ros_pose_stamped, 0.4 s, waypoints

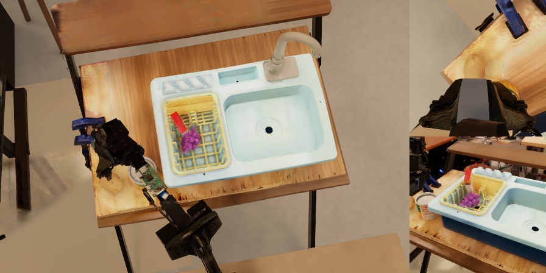R 327 202 81, -20 16 -97, 71 -65 -26, 37. Camera 0 51 1253, 30 -5 -95, -16 -99 0
pose: {position: {x: 0.3266, y: 0.2024, z: 0.0811}, orientation: {x: -0.907, y: -0.400, z: 0.059, w: 0.115}}
gripper: {position: 0.0370}

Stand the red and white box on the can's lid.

pose: {position: {x: 0.3806, y: 0.0610, z: 0.1481}, orientation: {x: -0.972, y: -0.222, z: -0.068, w: -0.018}}
gripper: {position: 0.0360}
